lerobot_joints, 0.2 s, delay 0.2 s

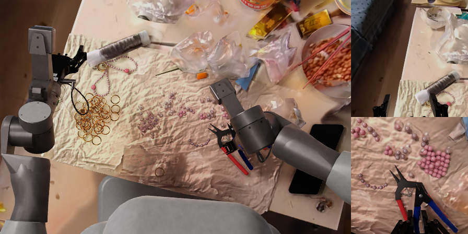R joints 23 39 -70 -94 94 52 -53, 256 -154 39, 0 1 -100, 39 -92 -1, 14. L joints 14 11 2 -106 -6 38 -3, 462 250 182, 79 -8 -61, -11 -99 -1, 70. Camera 102 3 1277, 18 0 -98, -2 -100 0
{"right_j1.pos": 22.8, "right_j2.pos": 38.9, "right_j3.pos": -70.4, "right_j4.pos": -94.2, "right_j5.pos": 94.5, "right_j6.pos": 52.0, "right_j7.pos": -53.4, "right_grip.pos": 20, "left_j1.pos": 14.5, "left_j2.pos": 10.8, "left_j3.pos": 2.4, "left_j4.pos": -105.7, "left_j5.pos": -6.5, "left_j6.pos": 38.3, "left_j7.pos": -2.6, "left_grip.pos": 100}

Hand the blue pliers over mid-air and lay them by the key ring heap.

{"right_j1.pos": 24.0, "right_j2.pos": 40.2, "right_j3.pos": -71.4, "right_j4.pos": -96.4, "right_j5.pos": 97.2, "right_j6.pos": 51.7, "right_j7.pos": -55.3, "right_grip.pos": 0, "left_j1.pos": 14.5, "left_j2.pos": 10.8, "left_j3.pos": 2.4, "left_j4.pos": -105.7, "left_j5.pos": -6.5, "left_j6.pos": 38.3, "left_j7.pos": -2.6, "left_grip.pos": 100}
